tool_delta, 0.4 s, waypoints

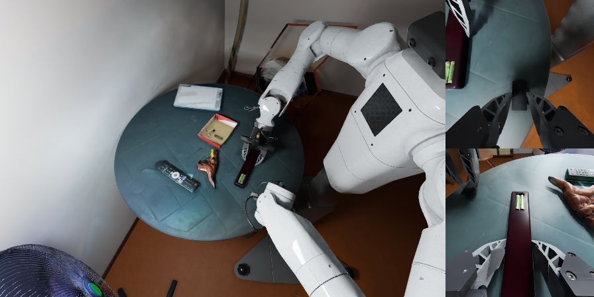R 126 740 443, -27 80 -53, -89 -1 45, 47. L 180 732 242, 19 93 32, 87 0 -49, 27. Camera 753, 0 82 57, 100 0 0

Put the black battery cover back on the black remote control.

R498499501500500500490 L523454483502500498489
